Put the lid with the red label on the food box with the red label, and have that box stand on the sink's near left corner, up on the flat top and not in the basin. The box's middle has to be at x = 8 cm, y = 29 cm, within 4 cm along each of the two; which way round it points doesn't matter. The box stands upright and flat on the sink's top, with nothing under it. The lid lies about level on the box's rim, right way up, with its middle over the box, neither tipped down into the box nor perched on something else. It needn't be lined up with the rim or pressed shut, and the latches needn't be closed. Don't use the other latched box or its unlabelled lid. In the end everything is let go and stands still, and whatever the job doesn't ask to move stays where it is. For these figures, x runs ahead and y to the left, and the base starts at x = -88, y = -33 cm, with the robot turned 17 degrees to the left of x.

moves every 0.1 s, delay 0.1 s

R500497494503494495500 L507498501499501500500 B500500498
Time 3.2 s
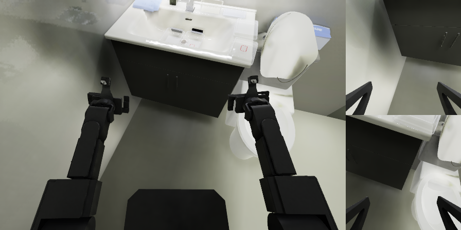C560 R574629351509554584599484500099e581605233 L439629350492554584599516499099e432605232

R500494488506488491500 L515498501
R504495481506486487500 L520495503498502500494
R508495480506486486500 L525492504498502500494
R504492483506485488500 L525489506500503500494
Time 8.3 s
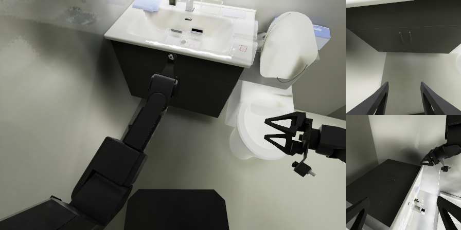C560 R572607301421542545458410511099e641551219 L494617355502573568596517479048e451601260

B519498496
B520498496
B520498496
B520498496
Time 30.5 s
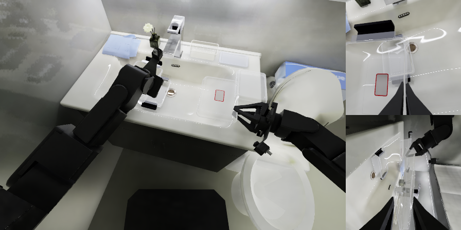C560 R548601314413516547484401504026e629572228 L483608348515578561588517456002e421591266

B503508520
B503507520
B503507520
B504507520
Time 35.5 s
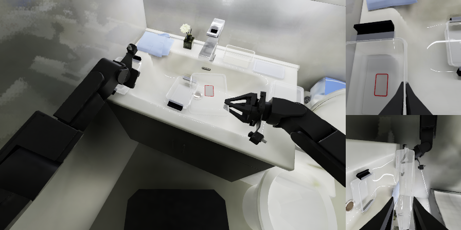C560 R541599319407516534483401500026e625575239 L460617365512578562590518460002e412584269

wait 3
R488501505 L500499500500500500520
R476501510 L500498500500500500520
R468499512 L501491497500500500521
R469499511 L504482495502501500508
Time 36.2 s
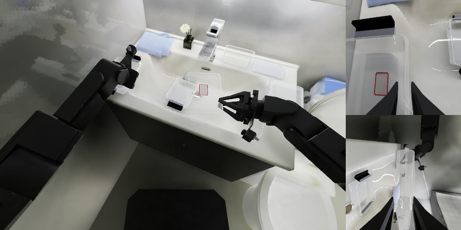C560 R535600322407517534482402500026e622578242 L458618365510579560590518461021e412584269

R472501512 L506469492503501499509
R472501512 L504462488503501499506
R471500513 L502463482506502497507
R471501512 L500469475507502495505
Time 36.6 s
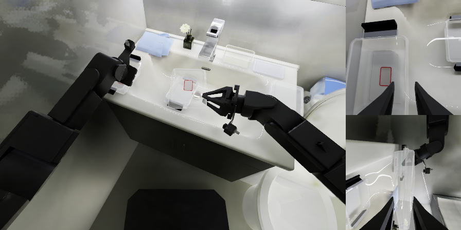C560 R523600327407516533483402500026e614583249 L458610361509579560591518462032e410583267

R471501513 L495483467507501494500
R471502512 L494489466508501493500
R471502513 L493493465508501492500
R471502512 L492492465509500492500
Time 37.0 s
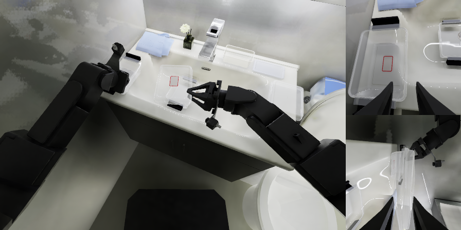C560 R510601332407516533483401500026e605587257 L454607349516573567592513464035e403585253

R472502512499500501490 L492493465508500492500
R472502512 L493493465508501492500
R472503513 L492492466508500493500
R471502513 L491492465508500493500
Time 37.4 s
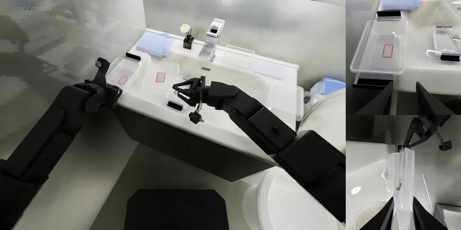C560 R500601337407515533484401500026e596589263 L450607339521565573594508466035e398586238

R471502513 L494493466508501492500
R472503513 L493494467508500493500e494495454
R472504513 L496494474507500495500e497496464
R472504513 L499493480505501496500
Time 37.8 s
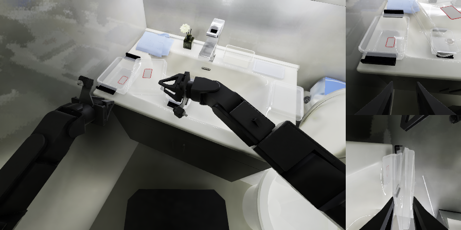C560 R488601342407515533484401500026e586589270 L445608327525556579595502469035e394584222

R472503513 L501491484506501497507
R472503513 L498491484507501498507
R472504514 L500495481506501498508
R472504514 L500495483506501499505
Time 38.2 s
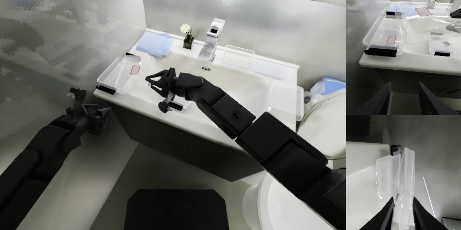C560 R476602347407515533484401500026e576589276 L443609321527549583595500469041e393583213

R474504513 L501494485506501499507
R479504510 L501493487505501499506
R484504508 L501493488505501499500
R493504505 L503491493504501500500
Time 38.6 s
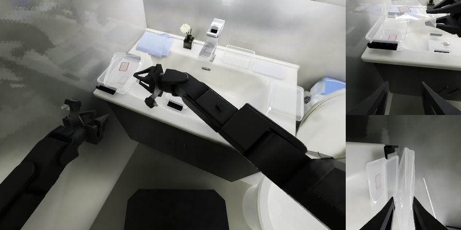C560 R466602351407515533484401500026e567587282 L442610316527544586595499470049e393581207

R494503505 L503491496
R493502505 L505489499503501500500
R491501505 L505489499503501500500
R491500503 L505489498
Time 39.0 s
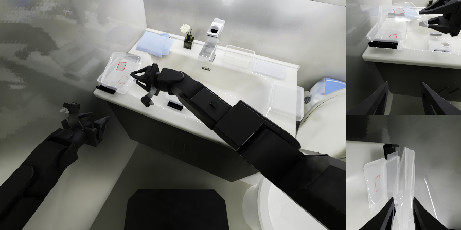C560 R463603353407516533484401501026e563586283 L441610315527543586595500470049e393581206

R494501504 L506489498
R494502504 L504493498
R494501504 L501497499
R495501503e497494507
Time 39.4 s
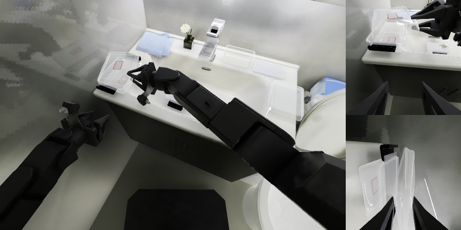C560 R459603354407516533484401501026e560585285 L442608315528541587595501469049e393580205

R498500502e500495506
hold
R504501502
R504502501
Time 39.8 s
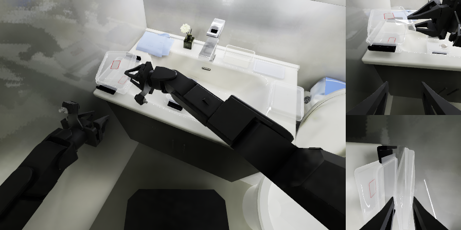C560 R458603354407516533483401500026e559583287 L443608315528541587595501469049e393580205

R504502501
R503502501
R502501500
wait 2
R502507503500500502490
R503514505499500503490
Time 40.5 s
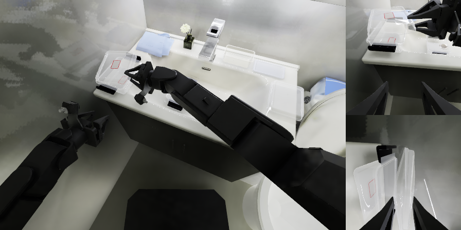C560 R458602355407514533485401499026e559583287 L443608315528541587595501469049e393580205

R505523508497502501490
R500518505497501501490
R495511501
R495508501
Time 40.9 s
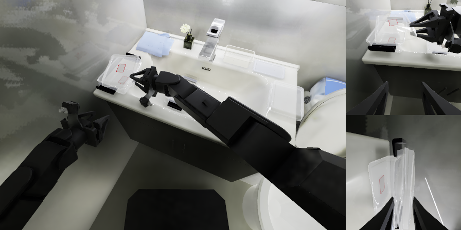C560 R460610356407513533486401501026e558583287 L443608315528541587595501469049e393580205

R497506501
R499505501
R499504501499500499514
R499504500499501499514
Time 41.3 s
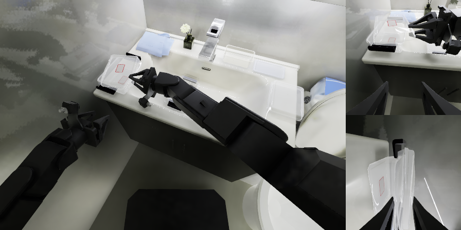C560 R460610357406512533488401500026e556583287 L443608315528541587595501469049e393580205

R500504500499501499513
R498501499e500497503
R498500499e500496504
hold
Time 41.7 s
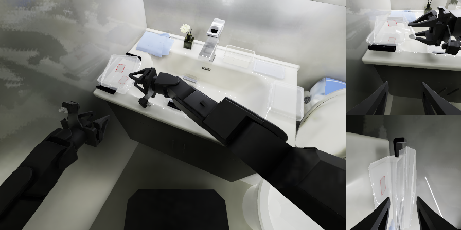C560 R459611357407512534488401502039e556583287 L443608315528541587595501469049e393580205

R502499503
R510498499501500500506
R517498494501500500506
R523496489501500500507
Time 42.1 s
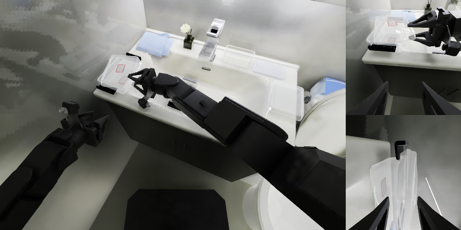C560 R460610356407512534487401501042e557583287 L443608315528541587595501469049e393580205

R525498485499500500505
R520492482
R516482482
R514476482
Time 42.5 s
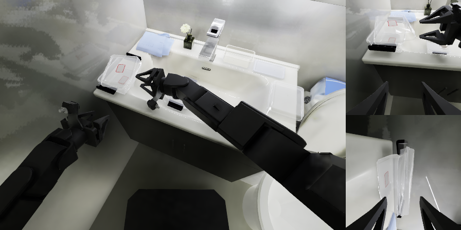C560 R468608353407515534485401502048e567585284 L443608315528541587595501469049e393580205

R515477481
R510487486
R505495492
R501501496
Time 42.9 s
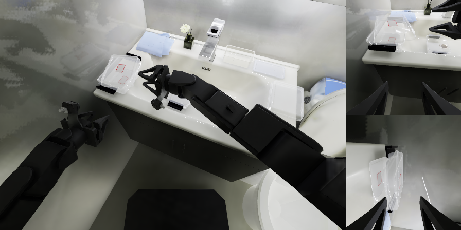C560 R472601348407513533486401500048e574586281 L443608315528541587595501469049e393580205

R502502496
R502502496
R502502496
R502503497
R502503498
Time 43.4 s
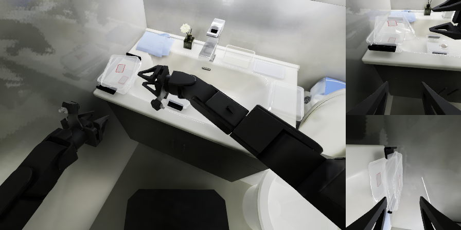C560 R472601348406513533487401501048e575586281 L443608315528541587595501469049e393580205

R502502499
hold
hold
hold
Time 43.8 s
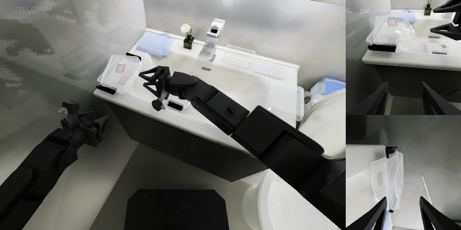C560 R472601348407513533487401501048e575586280 L443608315528541587595501469049e393580205

hold
hold
hold
hold
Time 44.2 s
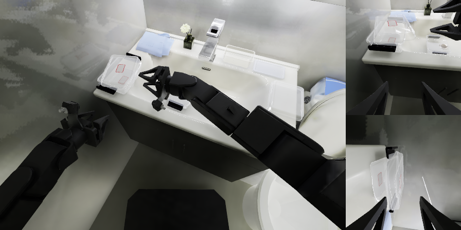C560 R472601348407513533487401502048e575586280 L443608315528541587595501469049e393580205

hold
hold
hold
hold
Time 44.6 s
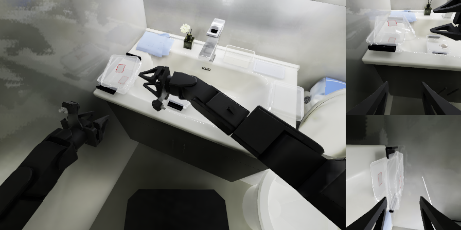C560 R472601348407513533487401502048e575586280 L442608315528541587595501469049e393580205

hold
hold
hold
hold
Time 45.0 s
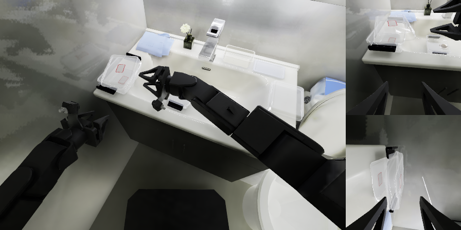C560 R472601348407513533487401502048e575586280 L442608315528541587595501469049e393580205

done
